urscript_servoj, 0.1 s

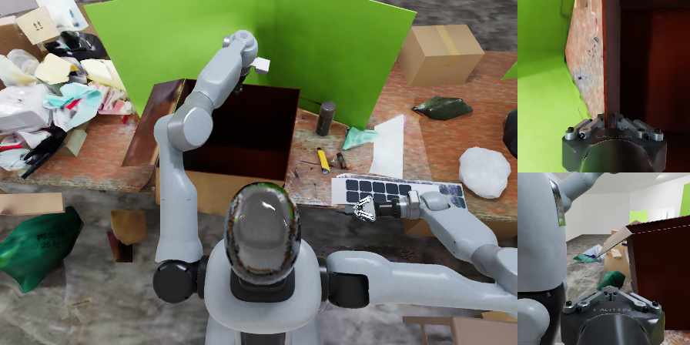R joints -37 -15 -26 104 83 35 -79, 260 -248 960, 2 98 -21, 100 -2 0, 0. L joints 116 90 -66 -41 -50 19 71, 730 114 1039, 34 15 -93, -94 13 -32, 14. Camera -161 -5 1913, 51 2 -86, 2 -100 -1
servoj([-0.6434, -0.2621, -0.4593, 1.8186, 1.4552, 0.6184, -1.3866]) # right
rq_move(255) # right
servoj([2.0252, 1.5704, -1.1596, -0.7087, -0.8684, 0.3233, 1.2327]) # left
rq_move(221) # left

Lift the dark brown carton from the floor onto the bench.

rq_move(254) # right
servoj([2.0738, 1.5771, -1.1652, -0.6429, -0.8537, 0.2968, 1.2024]) # left
rq_move(255) # left
